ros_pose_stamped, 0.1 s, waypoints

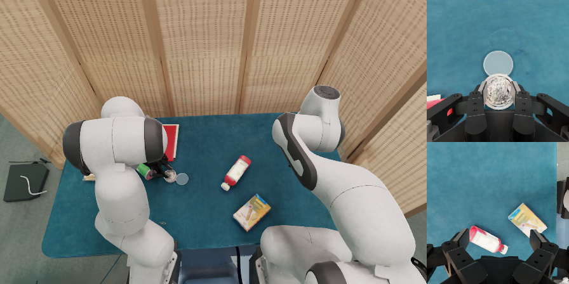R 331 -250 318, 0 3 -100, -100 3 0, 85. L 354 251 64, -7 -53 -84, -99 10 2, 35. Camera -181 16 1134, 56 3 -83, 7 -100 2
right_pose: {position: {x: 0.3313, y: -0.2496, z: 0.3181}, orientation: {x: -0.695, y: 0.719, z: 0.011, w: 0.009}}
right_gripper: {position: 0.0850}
left_pose: {position: {x: 0.3537, y: 0.2512, z: 0.0645}, orientation: {x: 0.646, y: -0.710, z: 0.180, w: 0.214}}
left_gripper: {position: 0.0348}

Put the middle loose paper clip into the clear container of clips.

left_pose: {position: {x: 0.3519, y: 0.2664, z: 0.0992}, orientation: {x: 0.646, y: -0.707, z: 0.193, w: 0.214}}
left_gripper: {position: 0.0636}
